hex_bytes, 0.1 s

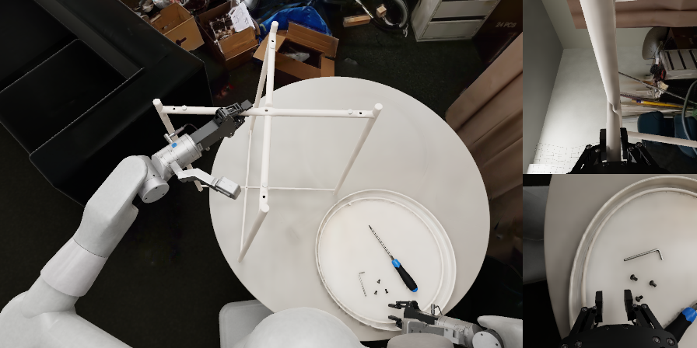R 386 1045 9, -56 79 26, 7 -26 96, 26. L -33 611 413, 79 -7 60, 6 100 4, 16. Camera 1113, 0 92 39, 100 0 0

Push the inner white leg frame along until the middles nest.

83F8398457E8834859A057FE81A7FC800800800FFF
